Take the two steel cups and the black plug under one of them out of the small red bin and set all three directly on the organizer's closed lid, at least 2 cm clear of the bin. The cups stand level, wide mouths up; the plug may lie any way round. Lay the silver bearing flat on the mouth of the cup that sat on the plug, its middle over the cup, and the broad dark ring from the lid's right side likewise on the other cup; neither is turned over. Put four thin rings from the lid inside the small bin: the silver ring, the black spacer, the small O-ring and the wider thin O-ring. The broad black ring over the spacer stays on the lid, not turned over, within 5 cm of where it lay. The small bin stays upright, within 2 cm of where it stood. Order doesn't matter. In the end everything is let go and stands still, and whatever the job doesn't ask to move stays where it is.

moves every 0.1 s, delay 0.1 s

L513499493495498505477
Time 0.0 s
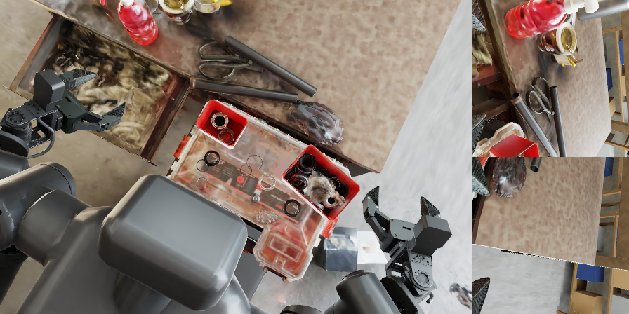C583 R593722262520558579597499476095e525712164 L432725319556560557572500430095e376684202

L526497487490496509477
L526489493496500505480
L519494491493500510491e500545578
L526495488490497511500
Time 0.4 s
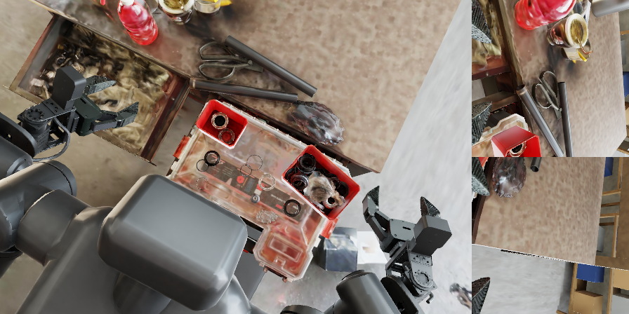C583 R593722262520558579597499476095e525712164 L439726314549570552575497434073e370687215

L524488496495499510500e469498598
L526492484489499514500e451457617
L530494477484497517500e454432640
L519501476484496517500e467435621
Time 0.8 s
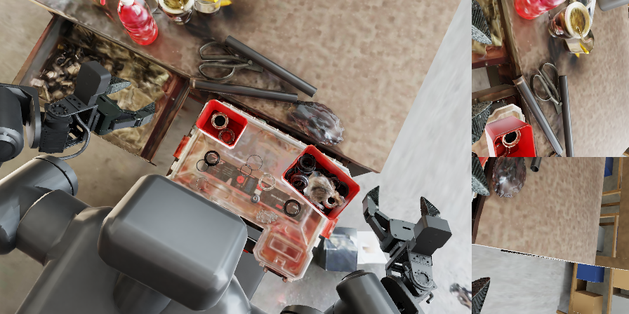C583 R593722262520558579597499476095e525712164 L450722314545574550576497435072e364688241

L513512468480495520500e485425624
L515516467481495520500e507405627
L516513474487498516500e537356620
L516510478491499512500e570348599
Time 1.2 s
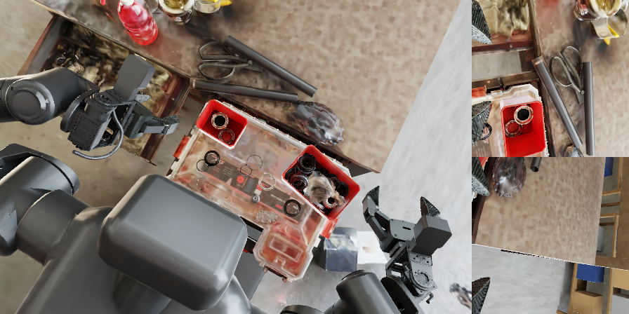C583 R593722262520558579597499476095e525712164 L459723305531588536580496440072e357666279

L520510475491498511500e591383578
L526513469490499511500e597431561
L520510476493502507500e561477532
L519508480493501504500
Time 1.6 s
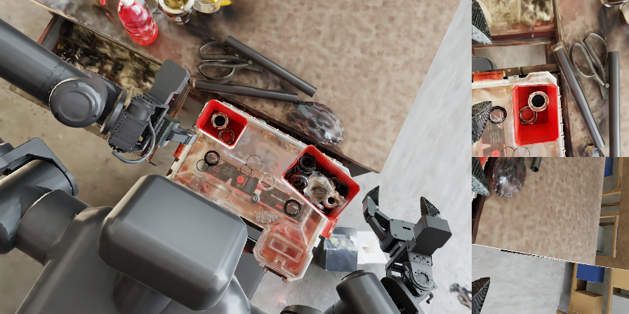C583 R593722262520558579597499476095e525712164 L468727296516596523583500444072e388623310

L522508479491498505500
L526508478492498506500
L519505485495499504500
L516505487495500502500e520516508
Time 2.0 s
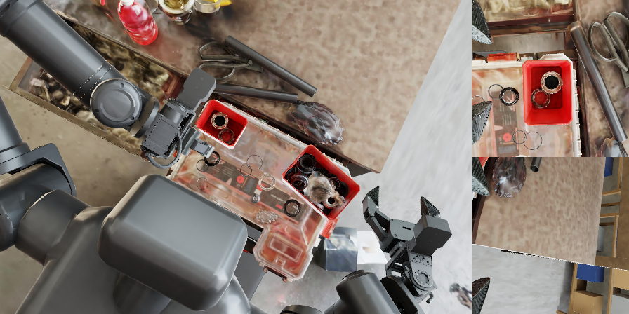C583 R593722262520558579597499476095e525712164 L474730288508599513585500447072e404621317

L514505487495499503500e515520508
L513505487495499503500
L512503489496499502500
L510503493497499502500
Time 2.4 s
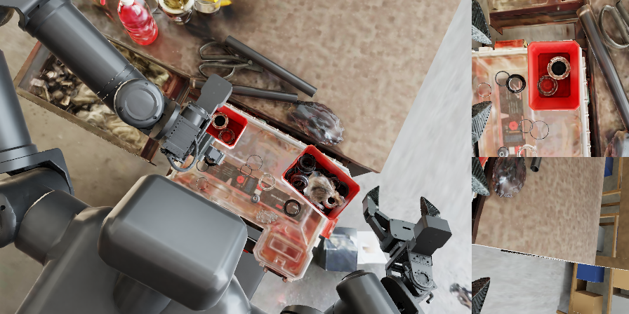C583 R593722262520558579597499476095e525712164 L480732283503600506585500447072e413627320

L508502494497499501500e503521504
L506502495e498525504
L505502494497499500500
L505502495
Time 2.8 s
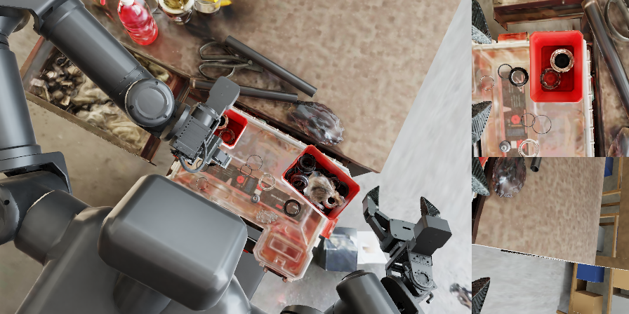C583 R593722262520558579597499476095e525712164 L483732280502600503586500448072e415633321

L505501497499500501500
L504501496498500502500e502515502
L504501497e499518502
L503501497
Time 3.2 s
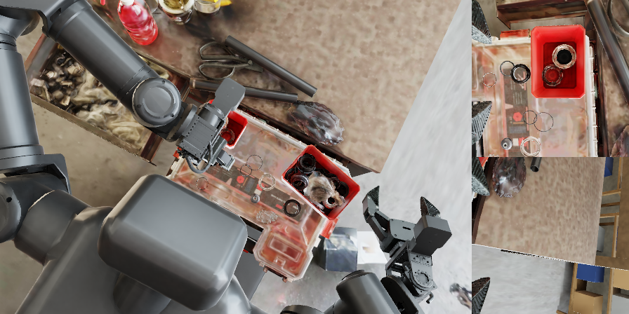C583 R593722262520558579597499476095e525712164 L485733279500600501586501448072e417636322

hold
hold
hold
hold
L506503514500499500460
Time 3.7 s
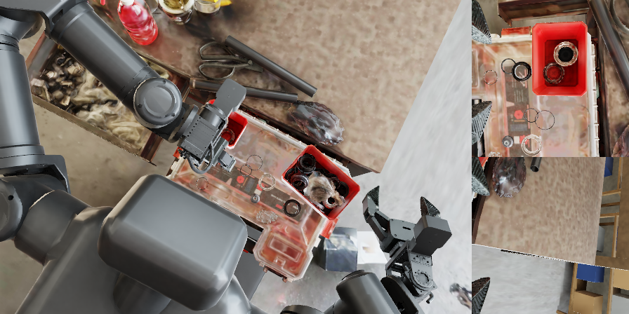C583 R593722262520558579597499476095e525712164 L485733278500600500586500449072e416638322

L511506528500499500460
L508504522500499500460
L507504522500499500473
L510506527500500500485e498509500
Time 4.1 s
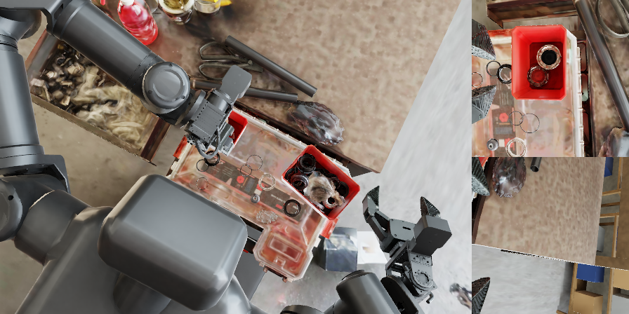C583 R593722262520558579597499476095e525712164 L488735286500600500586500449031e416639322

L513507534500499500492e499510500
L511516527
L510523524
L506525518
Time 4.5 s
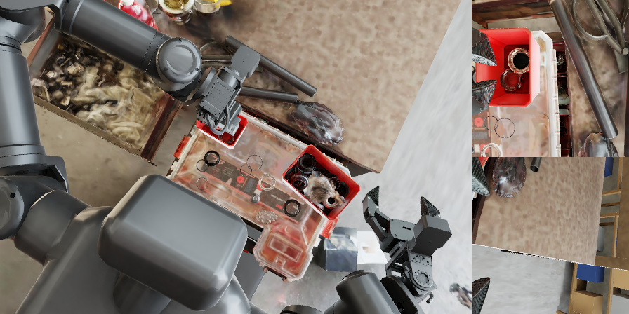C583 R593722262520558579597499476095e525712164 L493739298500600500586500449020e416642322

L503515510
L501514503e500514500
L501516500e500517499
L499517497
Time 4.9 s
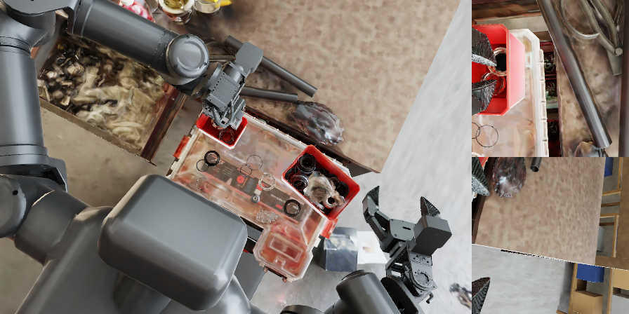C583 R593722262520558579597499476095e525712164 L494746303500600500586500449019e419646322

L500514498
L500511499
L500509499
L500508499
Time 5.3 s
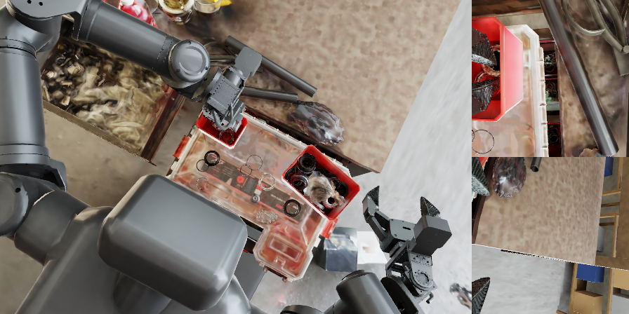C583 R593722262520558579597499476095e525712164 L494751302500600500586500449019e419650322

L500507499e499509499
L500506500e498510499
L501506499
L500505500
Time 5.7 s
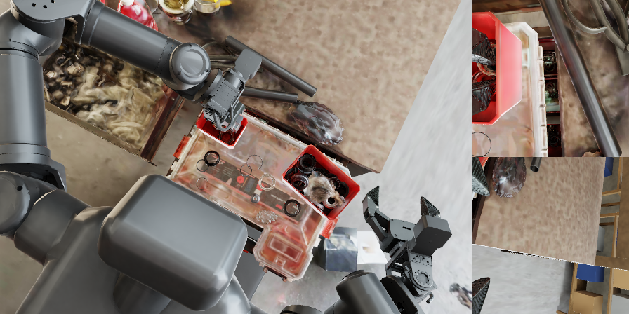C583 R593722262520558579597499476095e525712164 L494754302500600500586500449019e419652321

L500504499
L501502499
hold
hold
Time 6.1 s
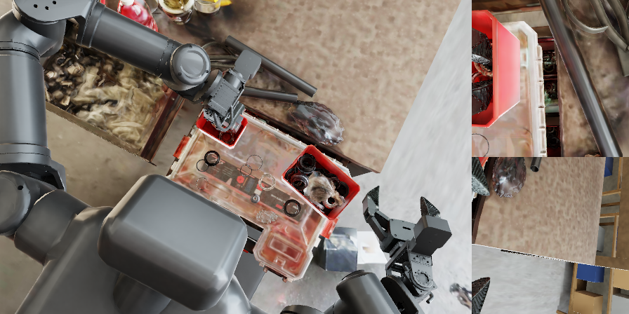C583 R593722262520558579597499476095e525712164 L494755302500600500586500449019e419653321

hold
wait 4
L500500500500499500481
L500500500500499500481
L499500499500500500488
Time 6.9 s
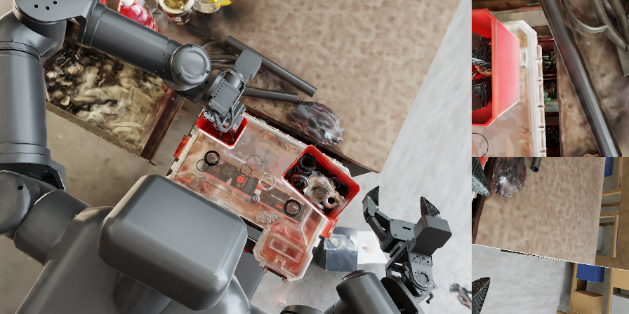C583 R593722262520558579597499476095e525712164 L494755302500600500586500449011e419653321

L499500499500500500491
L499500499500500500491
L500500500500500500491
L500483500
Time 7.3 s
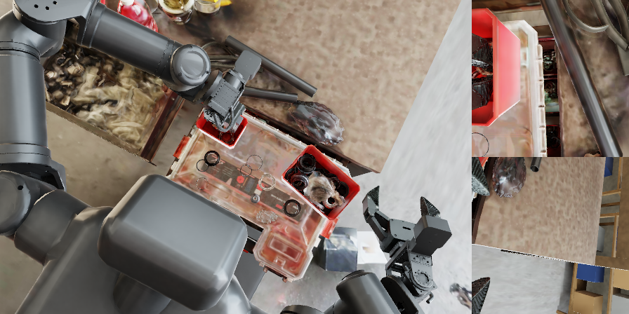C583 R593722262520558579597499476095e525712164 L494755302500600500586500449010e419653321

L500467500
L504452498
L504446494
L506462482
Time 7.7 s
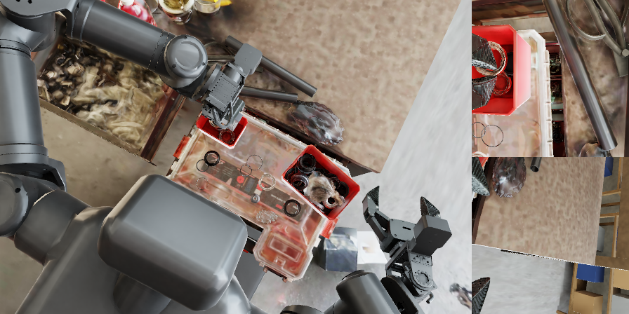C583 R593722262520558579597499476095e525712164 L493742300498600499586501450010e417648322

L507481472
L504490464
L504495463
L504499463
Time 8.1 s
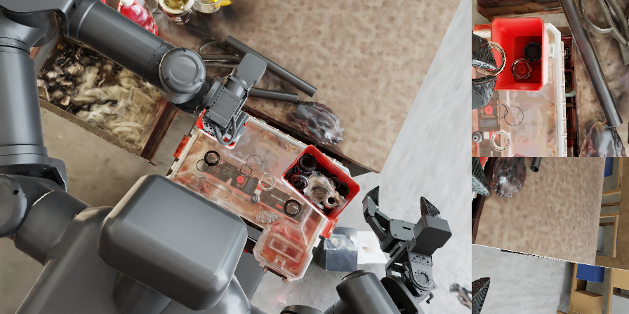C583 R593722262520558579597499476095e525712164 L495733290500600500587500450010e419645322

L503501462
L503500476
L502506477
L504513473
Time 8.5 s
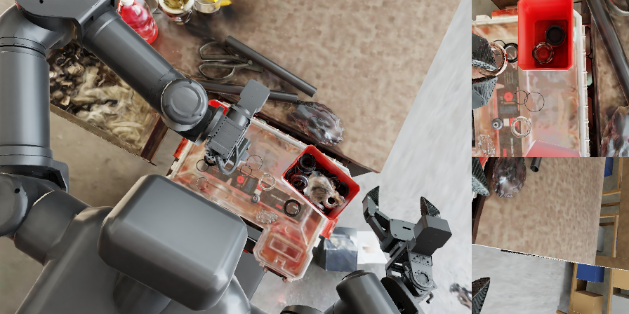C583 R593722262520558579597499476095e525712164 L496734278499600499586500449010e425647322

L502516465
L500524477
L499533489
L499535496
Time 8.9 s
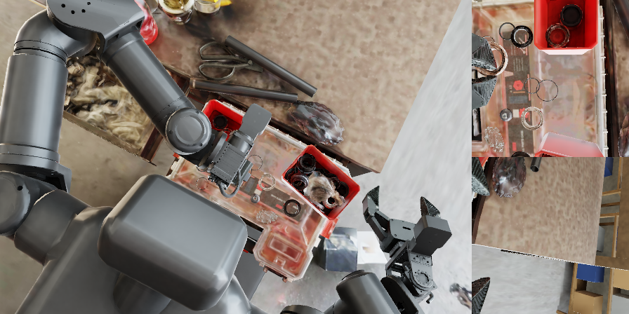C583 R593722262520558579597499476095e525712164 L498742268500600500586499449010e434653321

L499523498
L499518499
L501518501e507503498
L500518500e507503498
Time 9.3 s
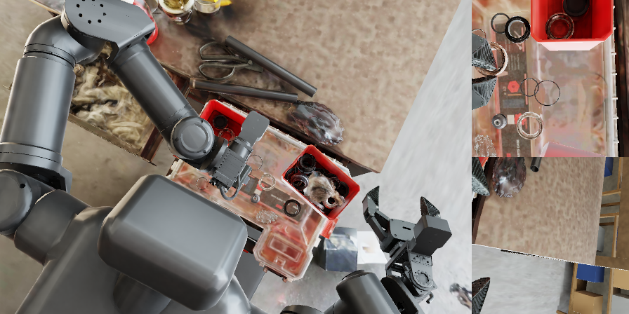C583 R593722262520558579597499476095e525712164 L498751267500600500586500449010e435657320

L500514502
L501512501
L500510501
L500507500
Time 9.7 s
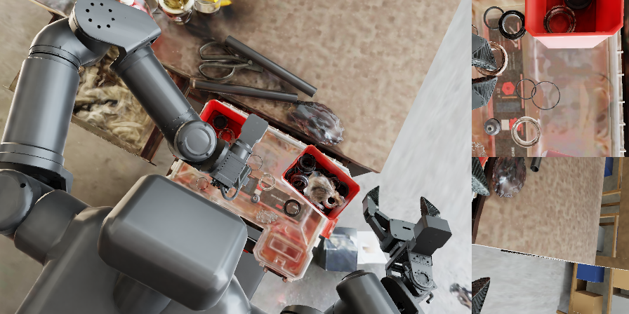C583 R593722262520558579597499476095e525712164 L498757267500600500586500449010e437659319

L501506500
L501506500
L501506501
L501505500
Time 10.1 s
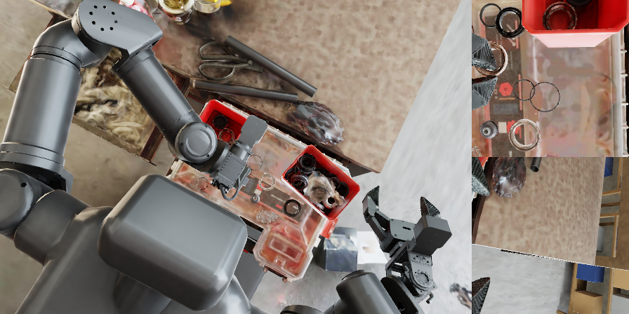C583 R593722262520558579597499476095e525712164 L498760267500600500586500450010e438660318

L501504500
L501502500
hold
hold
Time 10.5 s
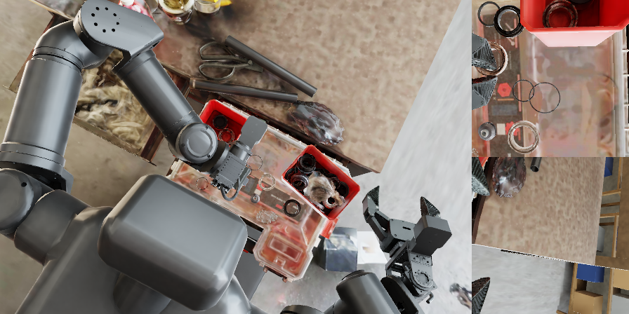C583 R593722262520558579597499476095e525712164 L498761267499600500586500449010e438661318

hold
L501500500501500500514
L500499500500500500510
L499482501500500500508
L499465501
L499456515500496499500
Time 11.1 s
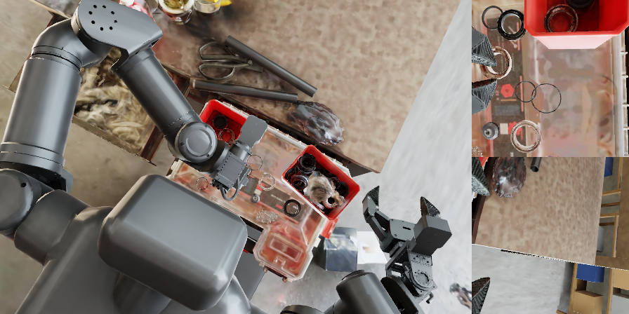C583 R593722262520558579597499476095e525712164 L497757267499600500586501449018e436659319

L496456530499492499500
L493460542498490500500
L492464546498489500500
L493473544499489500500
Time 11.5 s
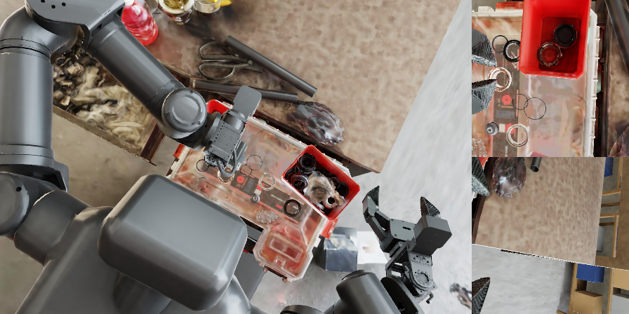C583 R593722262520558579597499476095e525712164 L494741278498600496591500459018e424650322

L494479538499490500500e470496499
L493482534498490501500e474500498
L497490520499493500500
L499512511
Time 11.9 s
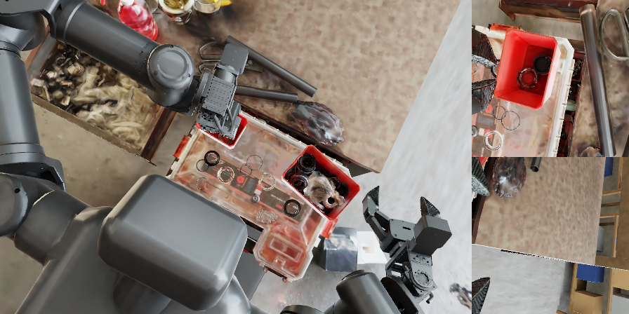C583 R593722262520558579597499476095e525712164 L491733293498600494596500471018e412647321

L498529507
L495534507
L496520503
L498517501
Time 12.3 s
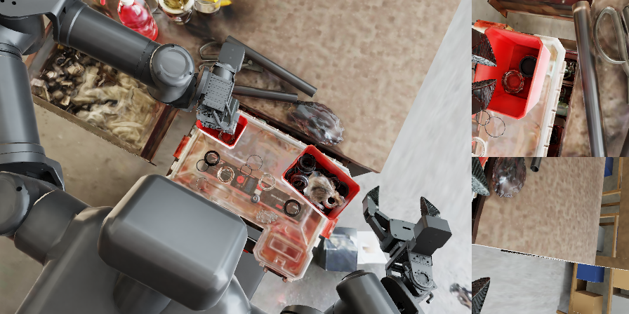C583 R593722262520558579597499476095e525712164 L490742296499600494596500473018e412651321

L500518500e502514498
L498519499e501515498
L499515498
L500511499
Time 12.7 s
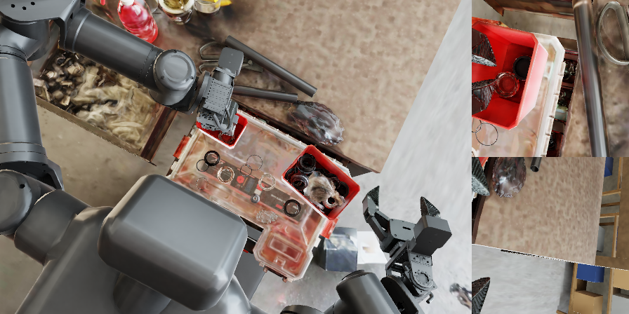C583 R593722262520558579597499476095e525712164 L490748297499600494596500473018e412655321

L500509499
L500508500
L500507500
L500506500
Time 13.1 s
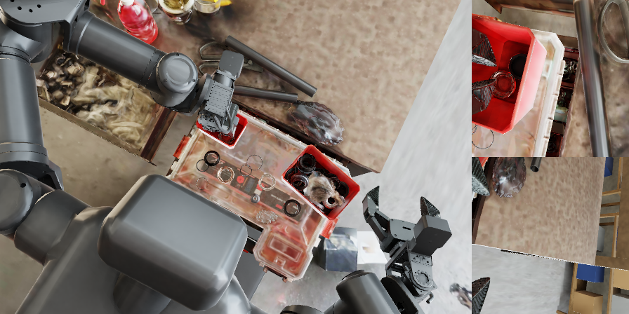C583 R593722262520558579597499476095e525712164 L490752296499600494596500473018e413656320

L500506499
L500506500
L499505500e499508498
L499502500e498507498
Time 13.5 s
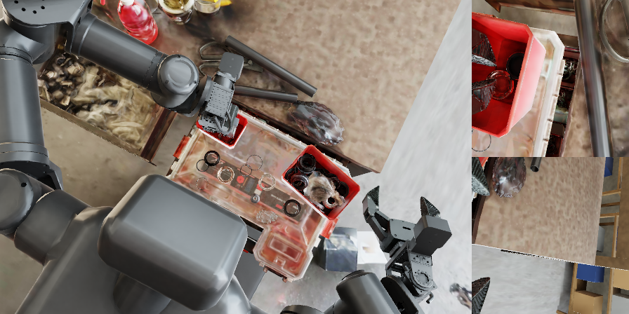C583 R593722262520558579597499476095e525712164 L490754296499600494596500473018e413658320

hold
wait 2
L500502501500499500500
L500504500
L500506501
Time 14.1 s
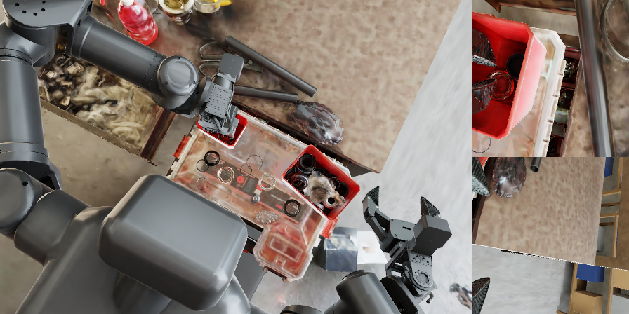C583 R593722262520558579597499476095e525712164 L490755296499600494596500473018e413659320

L500506501
L500506500
L500506499
L500506499
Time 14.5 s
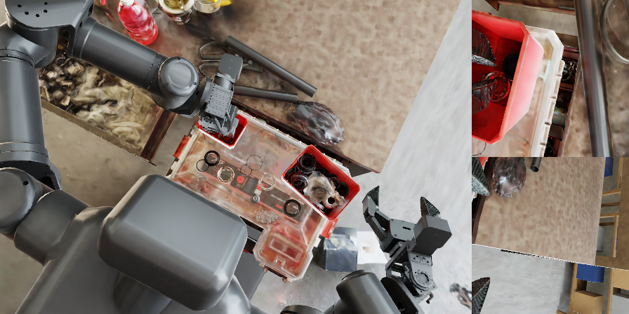C583 R593722262520558579597499476095e525712164 L490757297499600494596500474018e413660320

L500506499
L500506499
L500506499
L500504499
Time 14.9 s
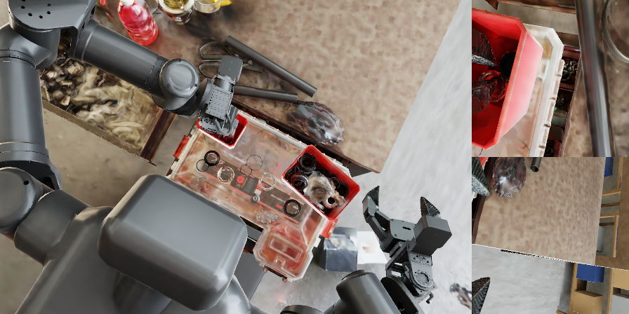C583 R593722262520558579597499476095e525712164 L490759297499600494596500474018e413661319

L500502499
hold
hold
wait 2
L501500500500500501481
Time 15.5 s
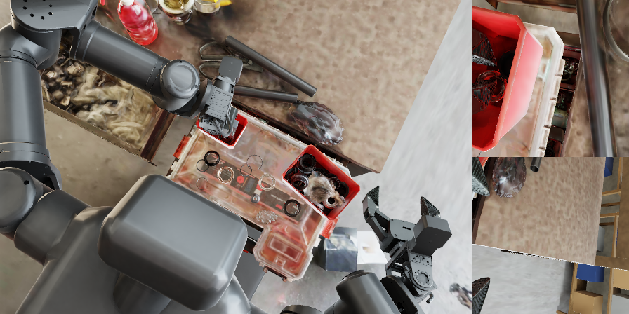C583 R593722262520558579597499476095e525712164 L490760296499600494596500474018e414661319

L500500500500500501481
L500500500499500500488
L500500500499500500492
L500500501500500500492
